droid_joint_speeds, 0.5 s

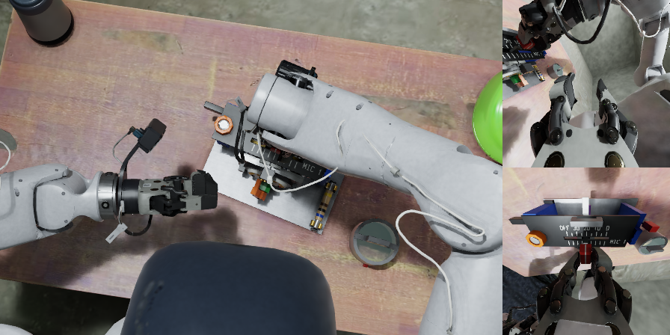R joints 22 -83 -41 -83 94 54 14, 403 -31 184, -1 1 -100, -24 -97 -1, 20. L joints 23 -23 18 -111 -21 -43 0, 280 66 296, 16 -99 -2, -42 -9 90, 37. Camera 181 -15 1303, 15 2 -99, 15 -99 0

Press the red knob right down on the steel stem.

[0.05, -0.12, -0.18, 0.04, 0.14, -0.16, 0.01, 1.00, 0.00, 0.00, 0.00, 0.00, 0.00, 0.00, 0.00, 0.71]
